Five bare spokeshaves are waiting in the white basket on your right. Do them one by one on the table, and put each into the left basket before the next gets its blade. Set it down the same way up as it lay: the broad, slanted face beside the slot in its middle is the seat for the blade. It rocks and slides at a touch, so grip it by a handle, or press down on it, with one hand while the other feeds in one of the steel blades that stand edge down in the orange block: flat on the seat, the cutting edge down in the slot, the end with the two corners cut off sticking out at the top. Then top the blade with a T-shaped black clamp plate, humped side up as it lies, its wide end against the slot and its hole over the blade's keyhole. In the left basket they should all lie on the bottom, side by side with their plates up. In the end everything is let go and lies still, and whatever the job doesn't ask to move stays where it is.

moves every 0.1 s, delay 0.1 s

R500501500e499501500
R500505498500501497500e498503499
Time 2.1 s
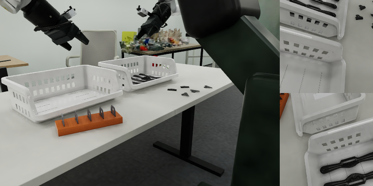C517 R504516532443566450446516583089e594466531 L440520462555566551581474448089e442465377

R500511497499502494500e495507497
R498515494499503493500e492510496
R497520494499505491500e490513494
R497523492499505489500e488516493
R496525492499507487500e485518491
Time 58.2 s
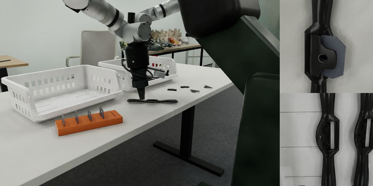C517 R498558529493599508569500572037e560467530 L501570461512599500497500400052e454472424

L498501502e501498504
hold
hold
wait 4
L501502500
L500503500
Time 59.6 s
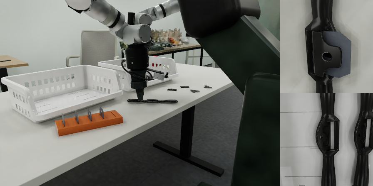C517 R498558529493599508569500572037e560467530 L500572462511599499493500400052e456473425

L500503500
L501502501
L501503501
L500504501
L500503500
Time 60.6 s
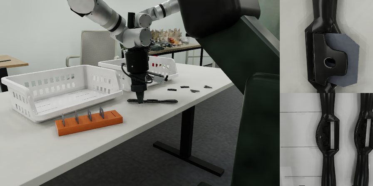C517 R498558529493599508569500572037e560467530 L500575463511599500493500400052e457476424

L500502499
L501502499
L501503499
L501503499
L501502498
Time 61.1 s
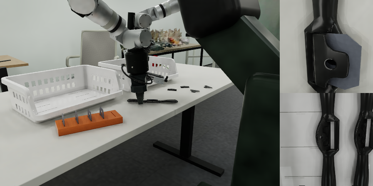C517 R498558529493599508569500572037e560467530 L500576463511599500493500400052e458476424

L501502499
L501502499
L500502499
L500502499
L500503499
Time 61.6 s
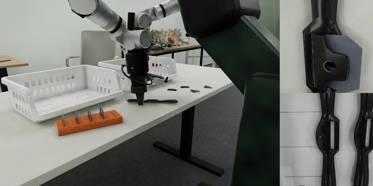C517 R498558529493599508569500572037e560467530 L500577463511599500493500400052e458476424

L501503499
L501502499
L500500500
hold
L500499500
hold
L500499499500499500460
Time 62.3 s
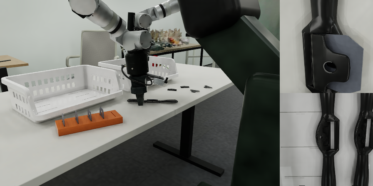C517 R498558529493599508569500572037e560467530 L500577463511599499493500400052e458477424

L500499498500499500460
L500499499500499500462
L500500499499499500480
L500500500500500500480
L500500500500500500480
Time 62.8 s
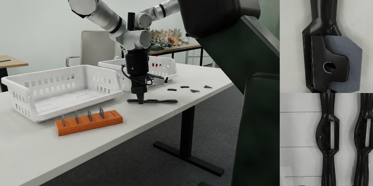C517 R498558529493599508569500572037e560467530 L500577462511599499494500400021e458476424

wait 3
L500496500
L500492500
L500482501
L499475502
L492470494501492500490
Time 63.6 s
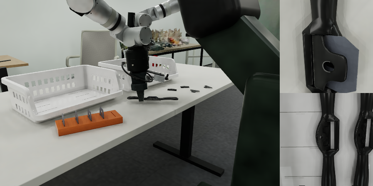C517 R498558529493599508569500572037e560467530 L500573462511599498494499400021e456474423

L484469485501484500490
L476469477500481500490
L474469474500481500490
L473469471500481500490
L472469470500481500490
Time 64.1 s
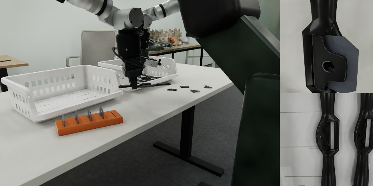C517 R498558529493599508569500572037e560467530 L490556450511599502525499403021e443464409

L470469468501481500490
L469469467501480501490
L469469466500480501490
L468469466500481500490
L480481479500489500490
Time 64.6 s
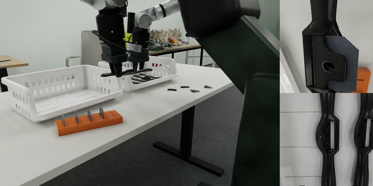C517 R498558529493599508569500572037e560467530 L477542435510599505554499416021e435452390

L492493493500496501490
hold
hold
L497501502500497500490e500500499
L490506503499490500490e500502500
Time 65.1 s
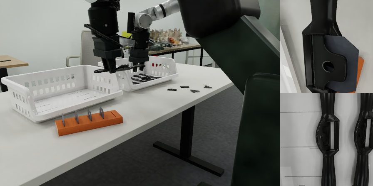C517 R498558529493599508569500572037e560467530 L473539432509599506560499420021e434447383

L481513505498481500490e501503500
L472519507497472500490e501505501
L464523508497465500490e501507502
L456525508498460501490e502508501
L451526506498456501490e502509501
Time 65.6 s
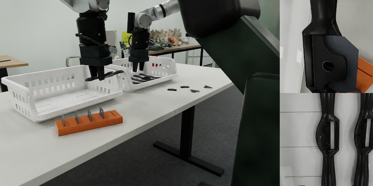C517 R498558529493599508569500572037e560467530 L458548435506600505593497463021e434449383

L447526503498453501490e502509502
L444524501499452502490e502509502
L444521498501454503490e502509501
L447518495502457503490e502508501
L452514493502461503490e502507501
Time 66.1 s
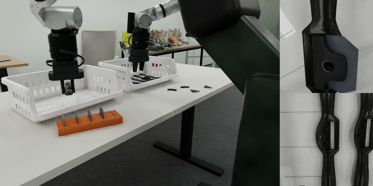C517 R498558529493599508569500572037e560467530 L433559435499600506593499538021e435453384

L458510493502467503490e502506501
L469507494502476502490e502505501
L481504496502486501490e501503500
L493502499501495500490e501502500
hold
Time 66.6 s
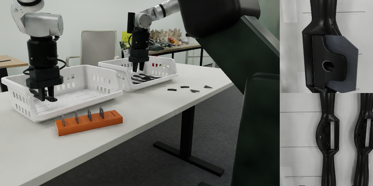C517 R498558529493599508569500572037e560467530 L417563431492599507567500574021e436455384

hold
hold
hold
L498506502e501505504
L496521503e505517511
L496533504e509526517
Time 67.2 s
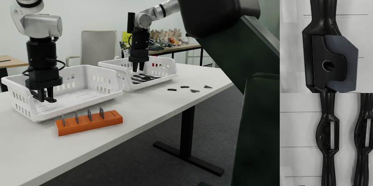C517 R498558529493599508569500572037e560467530 L416565432492599508568500574021e437457385

L499529502e509522515
L501514501e505511507
L500504500
hold
hold
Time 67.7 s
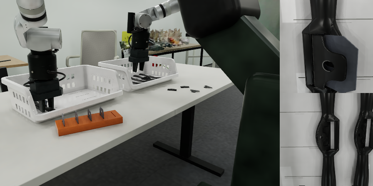C517 R498558529493599508569500572037e560467530 L415574433493599507567500574021e439464390

hold
L500501500
L500503500
L500504500
L500505500
L500503500
hold
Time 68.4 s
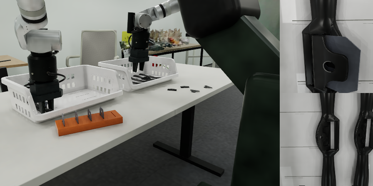C517 R498558529493599508569500572037e560467530 L415576433492599507568500574021e440465391

hold
hold
hold
L500500501500501500526
L500499501500501500526
L500499500500500500522
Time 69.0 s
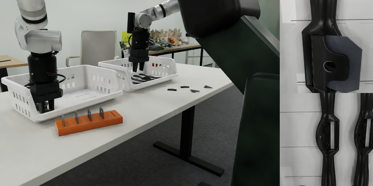C517 R498558529493599508569500572037e560467530 L415576433492599507568500573033e440465390

L501498500
L500485500
L499471500
L501463495
L506462491
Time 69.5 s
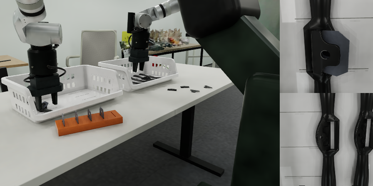C517 R498558529493599508569500572037e560467530 L416568433493599508568499574046e438460387

L515465484497508500500
L520467480494515500500
L526469474493518500500
L528469472493518499500
L531469468493518499500
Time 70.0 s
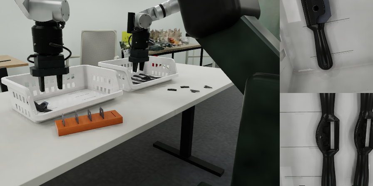C517 R498558529493599508569500572037e560467530 L426551424494600502581504558046e435445377

L532469468493518500500
L519482479496510500500
L505494493499503500500
hold
hold
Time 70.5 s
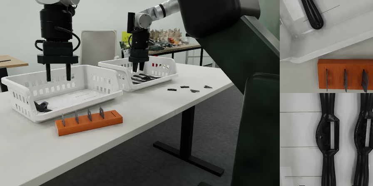C517 R498558529493599508569500572037e559467530 L436542415495600496591507542046e435437370

hold
R500509500e499505497
R499528501e493514489
R500543500e489522481
R503538497e491519483
R503519496e496509491
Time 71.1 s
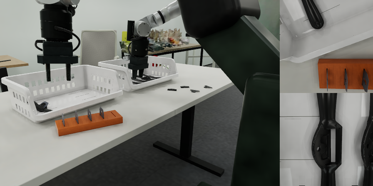C517 R498569530492599508569500572037e557471526 L436542414495600496591507541046e435436370

R501505498
hold
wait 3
R500502501
R500504501
R501504500
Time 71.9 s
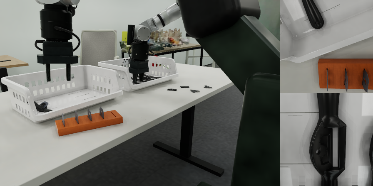C517 R498573529492599508569499572037e556474523 L436542414495600495591507541046e435436370

R501504499
R501505499
R501504499
R501504499
R500504500
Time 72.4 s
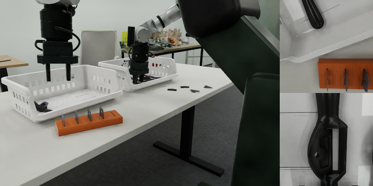C517 R498574529493599508569500572037e555475522 L436542414495600495591507541046e435436370

R501504499
R501503499
R501502499
R500502499
R500502499
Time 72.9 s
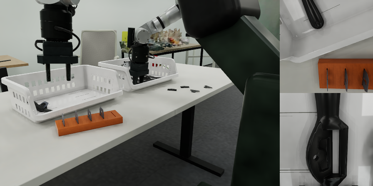C517 R498576529493599508569500572037e555475522 L436542414495600495591507541046e435436370

R501502500
R501502500
R501502499
R500500500
hold
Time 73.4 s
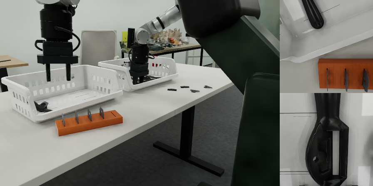C517 R498576529493599508569500572037e554475521 L436542414495600495591507541046e435436370

R500499500
R501498500
hold
R501499500500500500462 L500500500500500500512
R501499500500500500462 L500500500500500500512
R501500501500500500476 L500500500500500500507
R501500501501500500480
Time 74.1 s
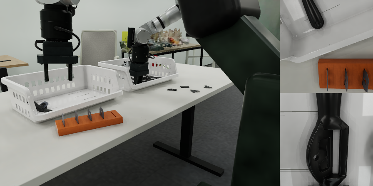C517 R498575529492599507569500572020e555475522 L436542414495600495591507541057e435436370

R501500501501500500480
R501500500500500500480
hold
hold
R501489501
R501479501
